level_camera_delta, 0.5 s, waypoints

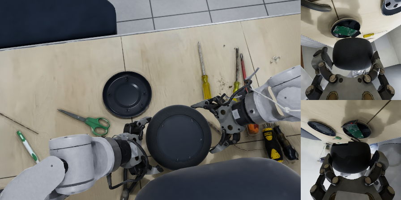R 130 737 168, -67 73 -12, 41 23 -88, 117. L 8 737 130, 63 73 27, -15 -22 96, 118. Camera 856, 0 95 32, 100 0 0

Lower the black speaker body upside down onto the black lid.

R489497489474499496496 L506497491476501490496
